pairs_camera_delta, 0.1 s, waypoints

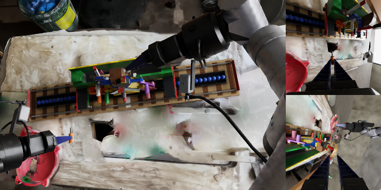R -27 -66 677, -78 37 50, -49 14 -86, 25. L -217 124 789, 61 -12 79, 74 -28 -61, 12. Camera 855, -17 -26 -95

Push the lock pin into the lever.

R: position x=-5 y=-3 z=-3 rotation rx=-4.3 ry=+8.0 rz=-3.8 grip=-1 | L: position x=+27 y=-13 z=-6 rotation rx=+0.5 ry=+6.0 rz=-1.4 grip=-12
